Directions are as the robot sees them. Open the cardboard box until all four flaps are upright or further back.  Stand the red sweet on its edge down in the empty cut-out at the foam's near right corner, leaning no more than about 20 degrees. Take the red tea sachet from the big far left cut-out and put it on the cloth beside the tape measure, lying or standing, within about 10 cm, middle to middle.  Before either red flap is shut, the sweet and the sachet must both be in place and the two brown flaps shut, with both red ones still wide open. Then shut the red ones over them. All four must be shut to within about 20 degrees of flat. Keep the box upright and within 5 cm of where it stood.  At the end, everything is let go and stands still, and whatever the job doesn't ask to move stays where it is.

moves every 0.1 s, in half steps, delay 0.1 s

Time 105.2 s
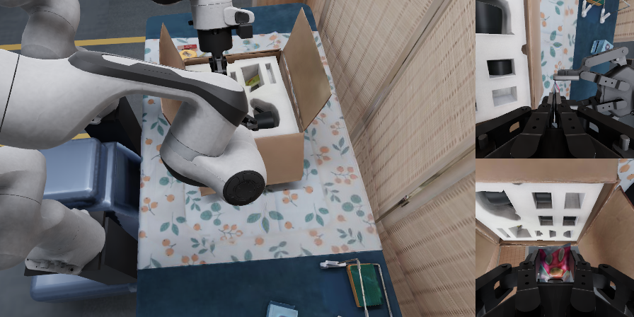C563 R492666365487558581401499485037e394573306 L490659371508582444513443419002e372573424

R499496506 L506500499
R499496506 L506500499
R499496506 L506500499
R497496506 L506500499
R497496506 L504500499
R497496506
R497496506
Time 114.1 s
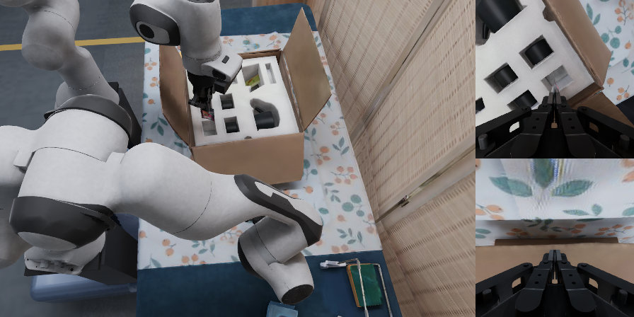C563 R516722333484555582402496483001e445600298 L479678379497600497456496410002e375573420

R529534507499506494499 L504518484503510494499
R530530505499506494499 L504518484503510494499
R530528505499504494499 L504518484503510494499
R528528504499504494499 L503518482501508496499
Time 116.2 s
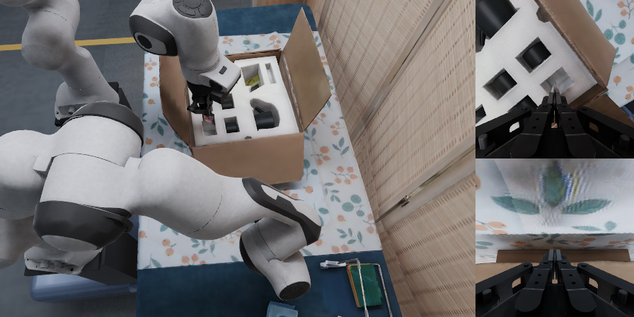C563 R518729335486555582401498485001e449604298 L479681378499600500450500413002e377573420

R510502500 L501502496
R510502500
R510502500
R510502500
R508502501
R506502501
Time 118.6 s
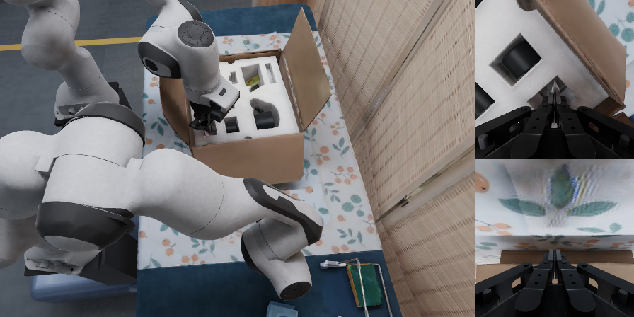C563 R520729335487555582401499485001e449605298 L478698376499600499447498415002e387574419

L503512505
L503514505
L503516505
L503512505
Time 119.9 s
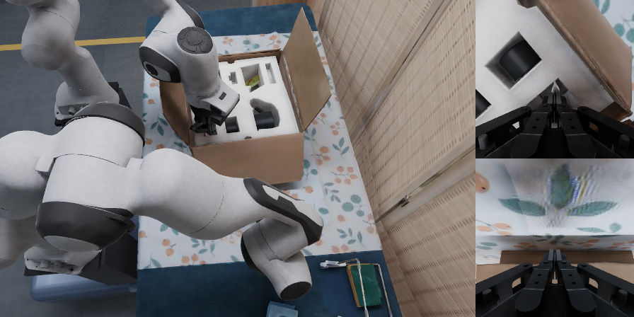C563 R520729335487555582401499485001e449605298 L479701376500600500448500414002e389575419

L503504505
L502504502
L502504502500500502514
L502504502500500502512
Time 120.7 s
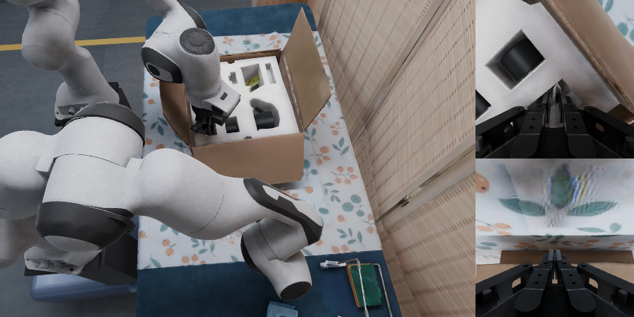C563 R520729335487555582401499485001e449605298 L479703377500600500449500414013e390575419

L501492496
L501492496
L501492496
L501492496
L501492496
L500492498
L500494500
L498496502
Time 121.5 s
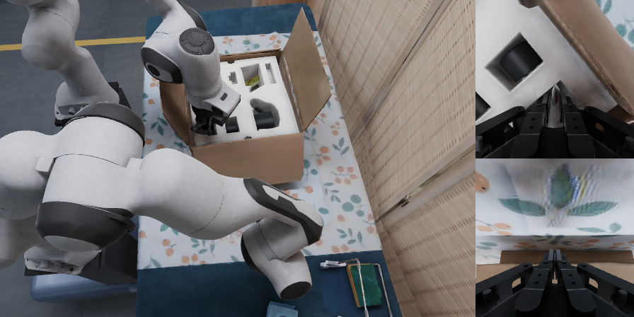C563 R520729335487555582401499485001e449605298 L479702376500600500449500414013e389575419

L498472502
L498448502
L498418502
L495398503
L491400503
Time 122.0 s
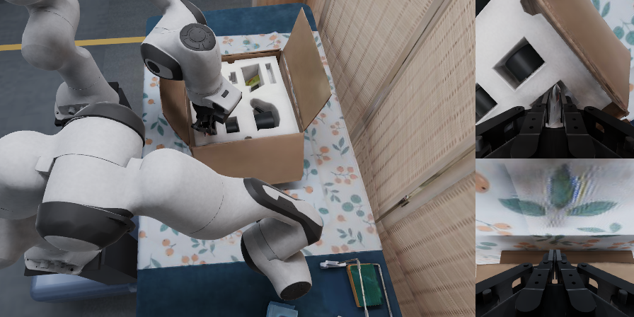C563 R520729335487555582401499485001e449605298 L480695376500600501449501414013e386574419

L496408526496502499500
L501420549494504499500
L507428570492506501500
L503450557492506501500
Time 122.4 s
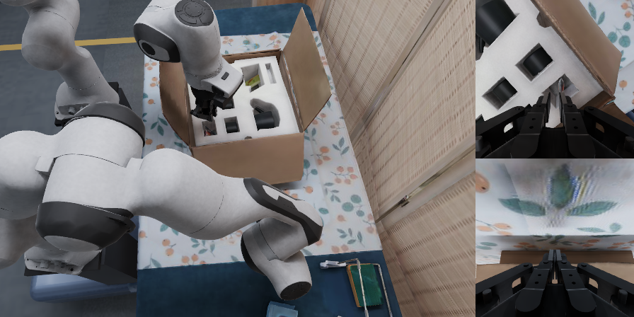C563 R520729335487555582401499485001e449605298 L482684379502600501448502415013e379574420

L503456561488510498495
L502460565484514496495
L503460575481516493500
L494468564483512495500
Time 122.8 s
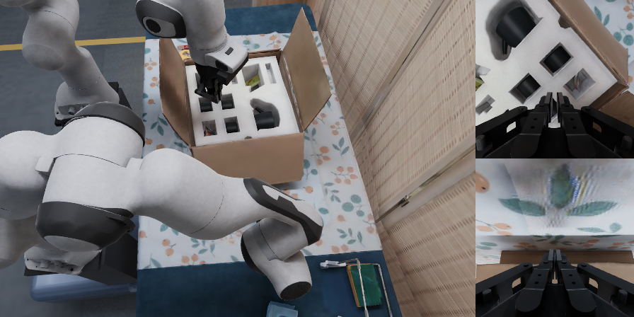C563 R520729335487555582401499485001e449605298 L486677390505600495443499418008e375573421

L494474568483514493500
L493476572481516491500
L496476580479518489500
L492482564483514491500
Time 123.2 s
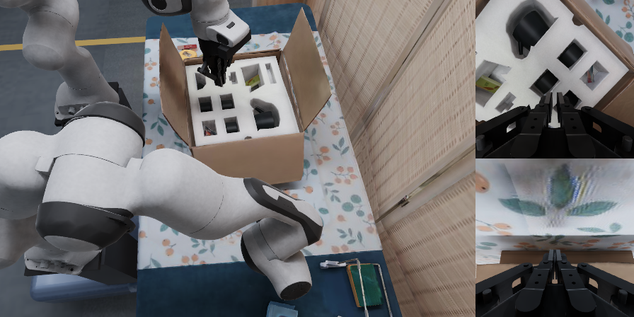C563 R520729335487555582401499485001e449605298 L488673399507599489438495422008e372573423

L494486566481514489495
L496488566479516489495
L500488577478518486500
L499492561481514489500
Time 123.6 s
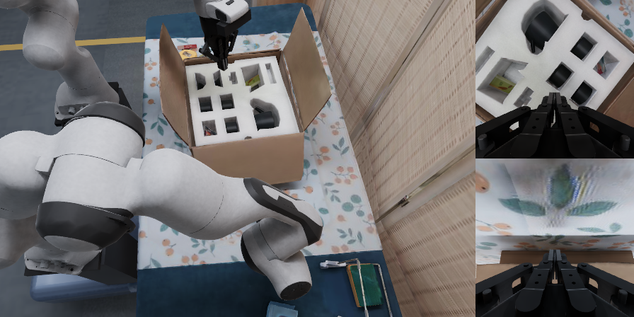C563 R520729335487555582401499485001e449605298 L490671411510598481432493427003e370573426

L498494562481514489500
L498498564480516487500
L501500573478518486490
L499502557481514491497
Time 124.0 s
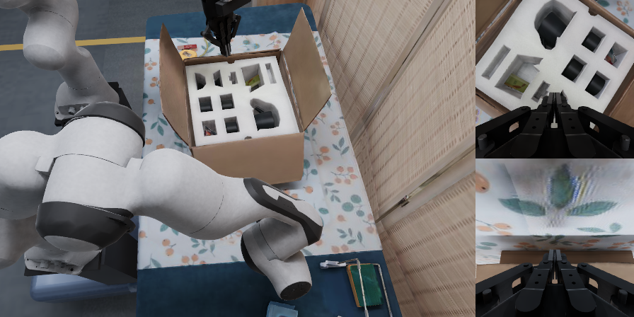C563 R520729335487555582401499485001e449605298 L492670424515595472426492433002e370573429

L501508561481516491498
L505510561479518491499
L511510571476520488499
L511506556479516493499
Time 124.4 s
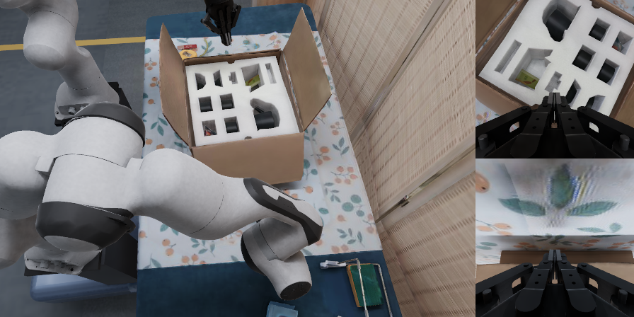C563 R520729335487555582401499485001e449605298 L492672435517592464421491439002e372573431

L515510559479516491499
L517514561477518490499
L520518570476520488499
L518514555481516491499
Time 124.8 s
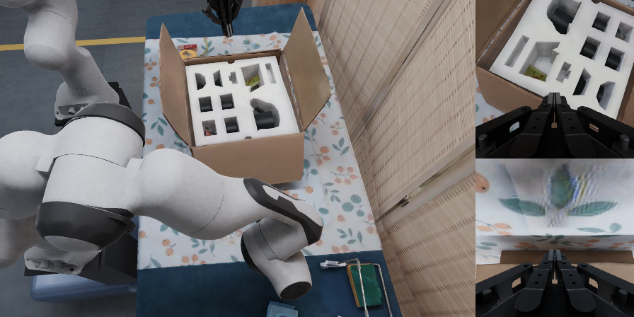C563 R520729335487555582401499485001e449605298 L493674444518588457417490445002e377573434

L519520560481516491499
L521526558479518489499
L524532568476520486499
L520526556479516489499
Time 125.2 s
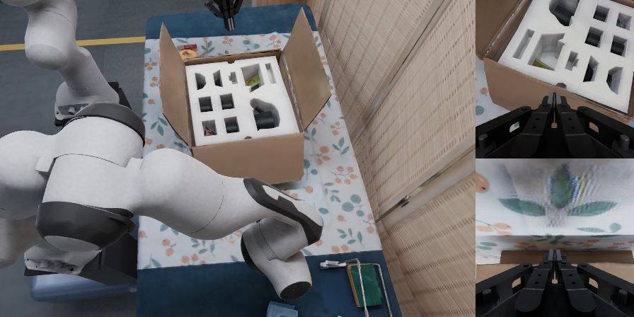C563 R520729335487555582401499485001e449605298 L494677454518584449413490452002e386574437

L521534558479516489499
L522540556480516487499
L525548561476518484499
L521538548482514487499
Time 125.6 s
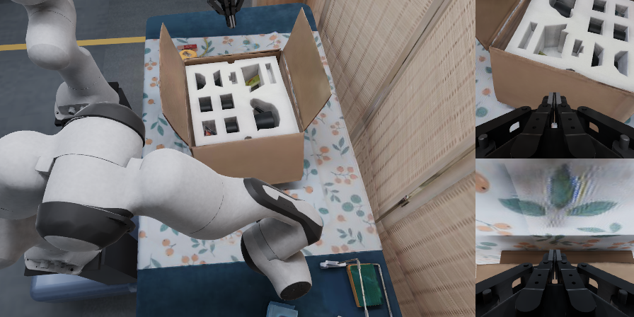C563 R520729335487555582401499485001e449605298 L495684464518578440409490461002e398578441

L521548546482516487499
L522554542480518487499
L523564546476520484499
L522550538482514487499
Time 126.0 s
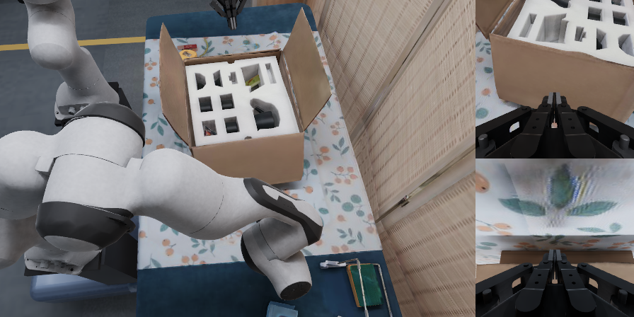C563 R520729335487555582401499485001e449605298 L496693471516572432405492469002e410583446

L523560534482514487499
L523564524480516485499
L523574520476518482499
L522556516480514485499
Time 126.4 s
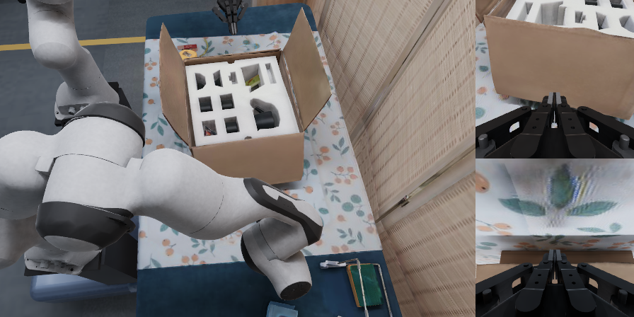C563 R520729335487555582401499485001e449605298 L497702475514567427403493475002e419590451

L523564510482512485499
L524568504484512485499
L525574498482512483499
L523554497486510486499
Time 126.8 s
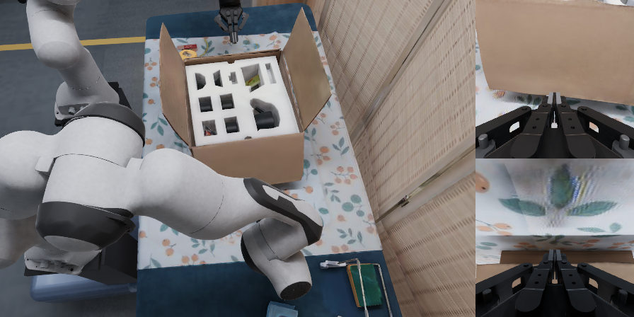C563 R520729335487555582401499485001e449605298 L497715476511561421402496483002e428600458

L522560489489506490499
L521562483491502491499
L522570475493500491499
L521554483495498491499
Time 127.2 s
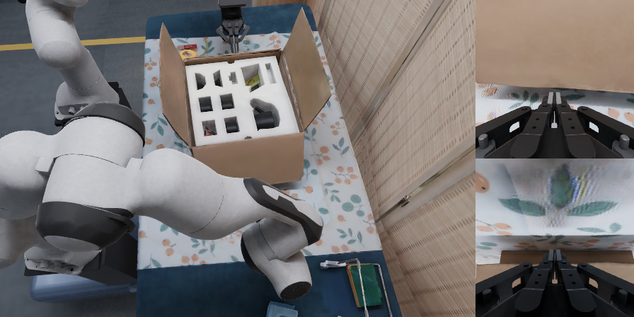C563 R520729335487555582401499485001e449605298 L498726473510557418401497486002e433607461

R497514520 L524548475499498492499
R494524536 L525536469499498492499
R492526537 L526522474501498492499
R490528541 L523520469501498492499
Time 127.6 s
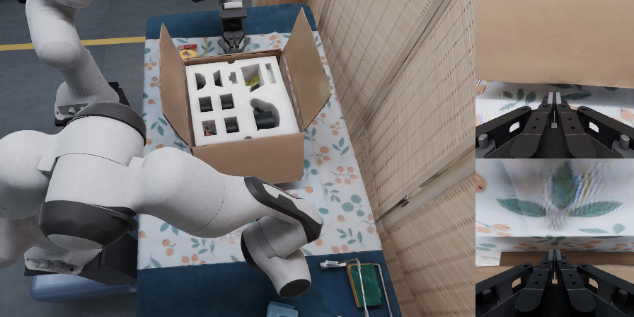C563 R520731337488556582401499486001e450605299 L498732469509556417401497487002e435610461

R490524537 L521518471501496492499
R493520531 L517520470503496494499
R494516527 L512520472503496494499
R495510519 L510514477503496494499
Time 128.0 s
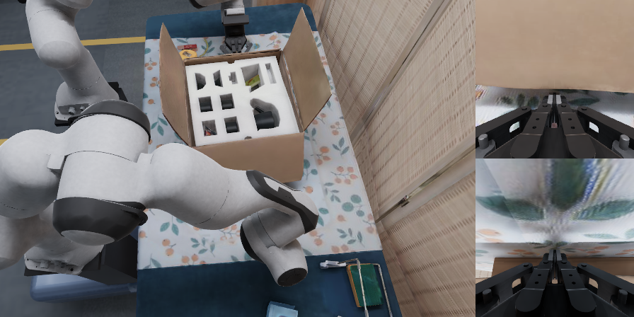C563 R519735343487556582401499485001e452607301 L500736464509555417401497487002e436612460

R494498513 L509502481503496494499
R494488511 L508490487503496494499
R496480512 L510480487503496494499
R494474513 L510474487503496494499
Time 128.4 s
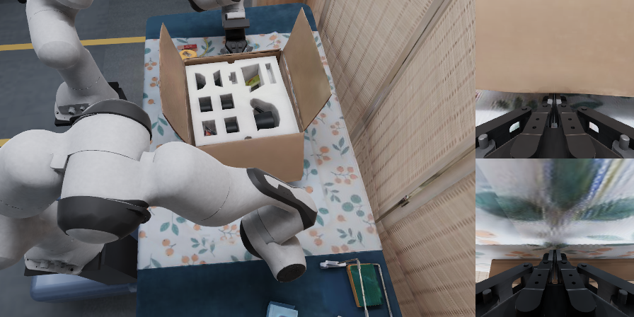C563 R518736344487555582401499485001e452608302 L501737463509556417401497487002e437612460

R494476511 L508474487503496494499
R495478509 L506478489503496494499
R493482505 L504482490501496494499
R491484503 L503484492501496496499
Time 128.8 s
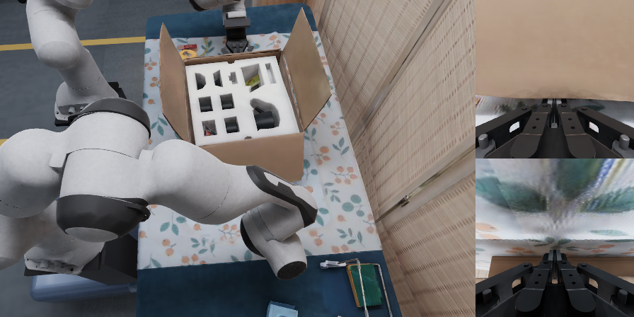C563 R519735346487555582401500485001e451607302 L501735462509556417401498487002e437611459

R491484503 L503486492501496496499
R491484503 L503486492501496496499
R491484503 L503486492501496496499
R491484503 L503486492501496496499
R492486501 L503488492503496496499
R492490501 L501490494
R494494499 L500494498
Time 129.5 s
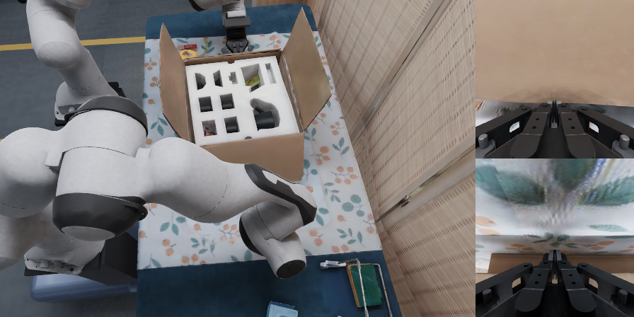C563 R518733346487556582401500485001e451606302 L502734461511556418401498486002e436610459

L498494498
L499494496
L499494496
L499494496
